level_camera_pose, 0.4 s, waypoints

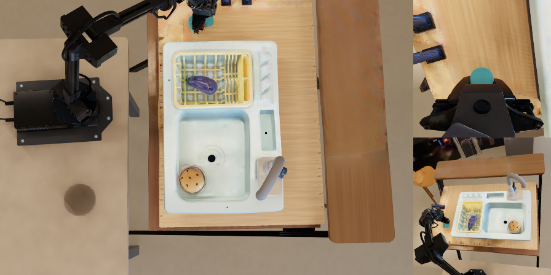R -6 1199 478, 18 98 -5, -21 -1 -98, 33. Camera 1229, 0 99 16, 100 0 0
R498800370518598495479499402033

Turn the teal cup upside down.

R498801370561578488481499402000
